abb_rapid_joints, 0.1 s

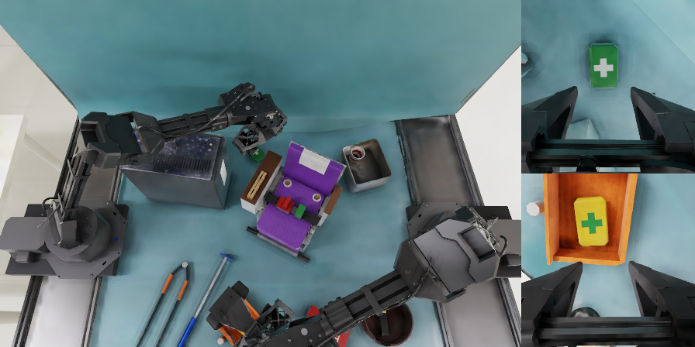R joints 27 38 -24 -9 73 67, -214 21 79, 12 12 -99, 77 -64 1, 45. L joints 27 38 -22 9 78 -104, 264 29 77, 14 11 -98, 65 -76 0, 53. Camera -189 14 860, 42 1 -91, 1 -100 0
T_ROB_R: MoveAbsJ [27.0,38.1,-23.8,-8.7,73.3,67.3], vmax, fine, tool0;
T_ROB_R: g_MoveTo 44.9;
T_ROB_L: MoveAbsJ [27.3,37.8,-22.3,9.2,77.5,-104.3], vmax, fine, tool0;
T_ROB_L: g_MoveTo 52.9;

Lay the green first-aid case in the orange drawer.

T_ROB_R: MoveAbsJ [25.3,41.2,-29.6,-8.6,73.3,62.2], vmax, fine, tool0;
T_ROB_R: g_MoveTo 45.4;
T_ROB_L: g_MoveTo 54.1;
